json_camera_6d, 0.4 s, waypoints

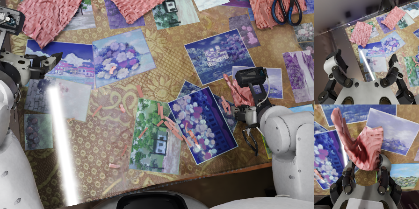R 242 7 923, -17 -21 96, 97 -19 13, 63. L -266 -121 690, 6 -60 80, 97 23 11, 121. Camera 864, 17 -24 -96
{"right": {"position": [0.242, 0.007, 0.923], "rotation": [-0.159, -0.959, -0.234, 0.972, -0.193, 0.132], "gripper": 0.063}, "left": {"position": [-0.266, -0.121, 0.690], "rotation": [0.248, -0.768, -0.591, 0.967, 0.231, 0.106], "gripper": 0.121}}

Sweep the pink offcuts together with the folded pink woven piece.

{"right": {"position": [0.184, 0.033, 0.907], "rotation": [-0.197, -0.951, -0.239, 0.956, -0.240, 0.168], "gripper": 0.057}, "left": {"position": [-0.266, -0.121, 0.690], "rotation": [0.248, -0.768, -0.591, 0.967, 0.231, 0.106], "gripper": 0.121}}
